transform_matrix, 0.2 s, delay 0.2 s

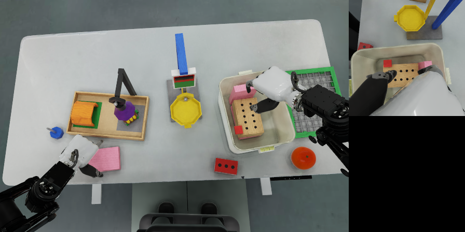R 431 -189 132, 2 40 -92, 100 8 5, 38, tips 30 96 226, 41 153 226, 11 109 168, -6 123 161, -22 138 155. L 281 308 -17, -1 0 -100, 100 6 -1, 91, tips -66 62 229, -74 177 215, -16 105 170, 1 120 164, 17 134 159. Camera 160 -10 869, 29 5 -96, 1 -100 -5
right matrix: -0.089 0.996 0.015 0.431 0.915 0.076 0.395 -0.189 0.392 0.049 -0.919 0.132; gripper: 0.038; thumb: 0.030 0.096 0.226; index: 0.041 0.153 0.226; middle: 0.011 0.109 0.168; ring: -0.006 0.123 0.161; little: -0.022 0.138 0.155
left matrix: -0.056 0.998 -0.009 0.281 0.998 0.056 0.002 0.308 0.003 -0.009 -1.000 -0.017; gripper: 0.091; thumb: -0.066 0.062 0.229; index: -0.074 0.177 0.215; middle: -0.016 0.105 0.170; ring: 0.001 0.120 0.164; little: 0.017 0.134 0.159

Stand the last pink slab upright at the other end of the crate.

right matrix: -0.088 0.996 0.016 0.431 0.916 0.075 0.395 -0.189 0.392 0.049 -0.919 0.132; gripper: 0.042
left matrix: -0.059 0.998 -0.014 0.279 0.998 0.059 0.000 0.306 0.001 -0.014 -1.000 -0.034; gripper: 0.094; thumb: -0.065 0.062 0.229
